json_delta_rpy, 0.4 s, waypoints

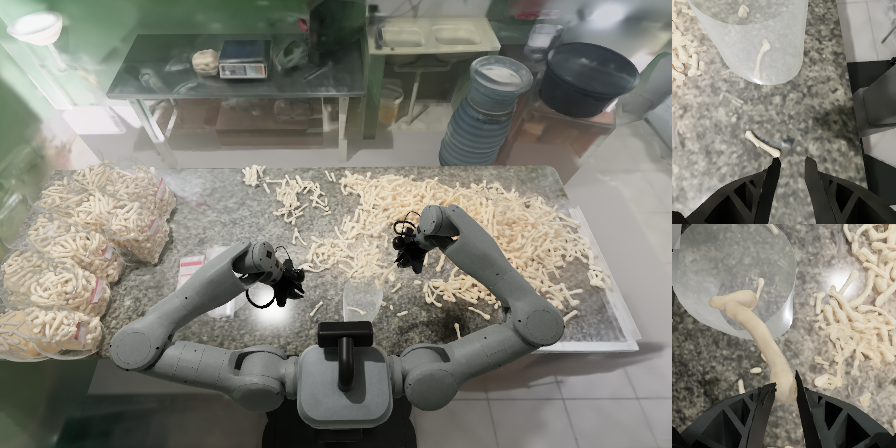R 345 -183 294, -1 31 -95, 100 5 0, 16. L 263 125 254, -4 -42 -91, -100 8 0, 20. Camera -129 20 1285, 53 -1 -85, -1 -100 0

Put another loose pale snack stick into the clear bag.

{"right": {"position": {"x": -27.6, "y": 88.1, "z": 12.2}, "rotation": {"roll": -16.3, "pitch": -0.9, "yaw": 14.0}, "grip": 0.18}, "left": {"position": {"x": -0.1, "y": 0.3, "z": -0.2}, "rotation": {"roll": 0.0, "pitch": 0.1, "yaw": 0.0}, "grip": 0.25}}
